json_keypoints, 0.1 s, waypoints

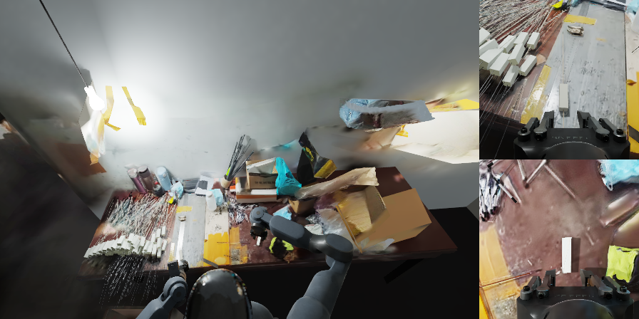R 491 -162 55, 8 -2 -100, -34 -94 -1, 37. L 399 270 55, 65 16 -74, 24 -97 0, 36. Camera -71 -49 1284, 70 -3 -71, -7 -100 -3
{"right": {"points": [481.3, -159.6, 174.2, 500.7, -135.8, 54.8, 481.4, -189.1, 54.5]}, "left": {"points": [321.4, 250.6, 144.5, 406.1, 242.9, 55.3, 392.4, 297.4, 55.3]}}

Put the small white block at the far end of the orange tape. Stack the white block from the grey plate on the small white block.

{"right": {"points": [495.0, -166.0, 151.7, 515.7, -143.0, 32.4, 496.7, -195.9, 32.1]}, "left": {"points": [353.2, 259.9, 120.9, 438.7, 251.7, 32.6, 425.6, 306.6, 32.8]}}
